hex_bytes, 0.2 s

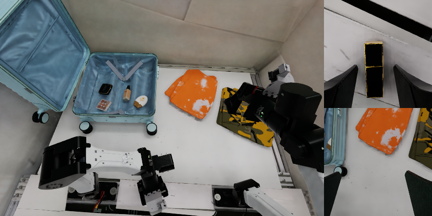R 268 479 327, -14 45 88, 95 31 -1, 95. L -23 819 93, 19 81 -55, -94 -1 -33, 53. Camera 840, 1 84 54, 100 -2 0

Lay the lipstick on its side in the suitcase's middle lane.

80080080080080080001B800800800800800800723
